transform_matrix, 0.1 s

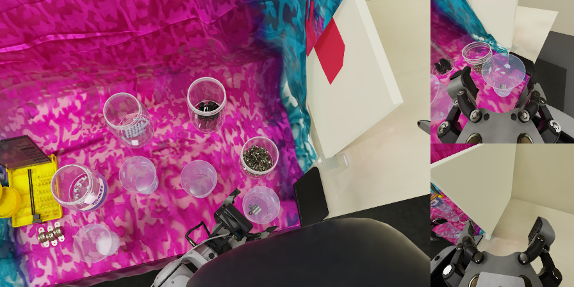R 354 -440 347, 88 39 -28, 40 -92 -2, 121. L 256 -77 120, 52 -82 -24, -84 -54 0, 107. Camera 195 36 1046, 25 -6 -97, -23 -97 0
right matrix: 0.264 0.400 0.878 0.354 0.097 -0.916 0.389 -0.440 0.960 -0.018 -0.281 0.347; gripper: 0.121
left matrix: 0.130 -0.842 0.524 0.256 -0.200 -0.540 -0.818 -0.077 0.971 0.001 -0.238 0.120; gripper: 0.107

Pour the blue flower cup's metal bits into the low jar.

left matrix: 0.129 -0.843 0.522 0.263 -0.201 -0.538 -0.819 -0.088 0.971 0.001 -0.239 0.099
